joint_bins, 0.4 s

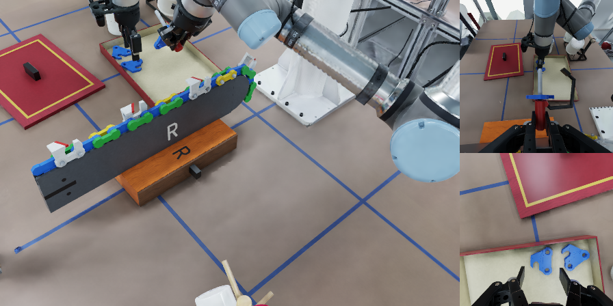R joints 37 -91 112 -73 115 75, 372 -401 63, 0 1 -100, -24 -97 -1, 70. L joints -34 -144 -95 -105 -123 13, 414 -106 280, -3 -50 -87, -100 6 0, 20. Camera 936 621 904, -47 -46 -75, -75 66 7

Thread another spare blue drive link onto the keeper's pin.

125 131 118 135 127 130 186 128 128 128 128 128 128 1
